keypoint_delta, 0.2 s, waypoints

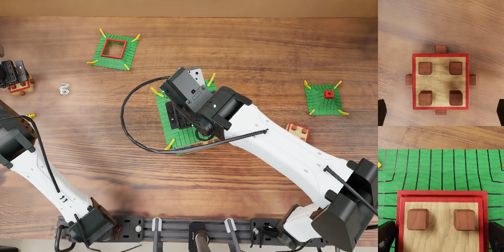R 0 646 301, -13 86 49, 97 1 25, 77. L -574 762 457, -13 92 37, 95 0 32, 94. Camera 837, -1 93 36, 100 1 0

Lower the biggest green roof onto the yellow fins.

R500496495481499496514501504 L492539515508502498500504495
